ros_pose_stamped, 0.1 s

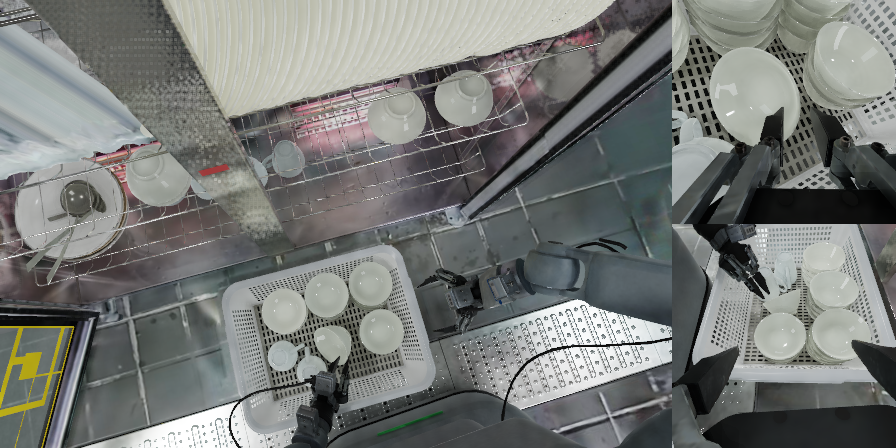R 269 -112 272, 0 71 -70, 100 0 0, 101. L 210 104 107, 54 -53 -66, -46 -84 29, 24. Camera 296 95 1318, 21 -7 -98, -32 -95 0
right_pose: {position: {x: 0.2689, y: -0.1116, z: 0.2719}, orientation: {x: -0.654, y: -0.652, z: -0.273, w: 0.271}}
right_gripper: {position: 0.1009}
left_pose: {position: {x: 0.2097, y: 0.1036, z: 0.1067}, orientation: {x: 0.894, y: -0.172, z: 0.345, w: 0.227}}
left_gripper: {position: 0.0241}

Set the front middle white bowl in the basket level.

right_pose: {position: {x: 0.2690, y: -0.1118, z: 0.2717}, orientation: {x: -0.653, y: -0.652, z: -0.273, w: 0.271}}
right_gripper: {position: 0.1013}
left_pose: {position: {x: 0.2173, y: 0.0938, z: 0.0948}, orientation: {x: 0.894, y: -0.169, z: 0.346, w: 0.227}}
left_gripper: {position: 0.0245}
